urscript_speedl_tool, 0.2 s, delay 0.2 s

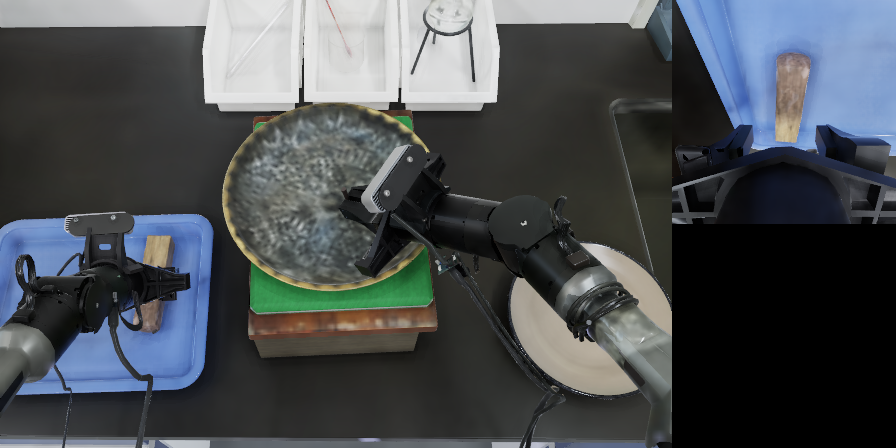R 12 651 383, -72 50 47, -52 4 -85, 5. L -275 784 349, 3 86 52, -100 5 -2, 65. Camera 869, -2 88 48, 100 2 0

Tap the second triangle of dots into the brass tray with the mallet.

speedl(in_tool([0.000, 0.000, 0.000, 0.00, 0.00, 0.00]), a=5) # right
rq_move(255) # right
speedl(in_tool([0.003, -0.001, 0.001, 0.01, 0.02, 0.02]), a=5) # left
rq_move(55) # left
